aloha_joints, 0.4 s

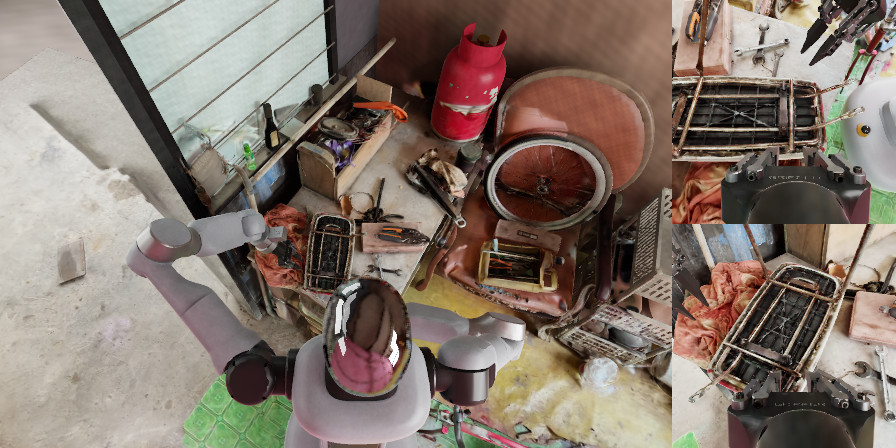R joints -36 55 -48 121 79 -21 66, 408 12 120, 66 27 -70, 31 -95 -8, 29. L joints 132 47 -56 -92 -58 -4 38, 458 173 150, 0 -47 -88, -99 12 -6, 29. Camera -190 37 1441, 53 1 -84, -1 -100 -1
[2.311, 0.817, -0.974, -1.612, -1.017, -0.065, 0.669, 0.29, -0.624, 0.953, -0.833, 2.116, 1.382, -0.363, 1.157, 0.29]

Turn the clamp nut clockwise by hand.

[2.311, 0.817, -0.972, -1.614, -1.015, -0.064, 0.669, 0.29, -0.626, 0.952, -0.832, 2.120, 1.377, -0.362, 1.153, 0.29]
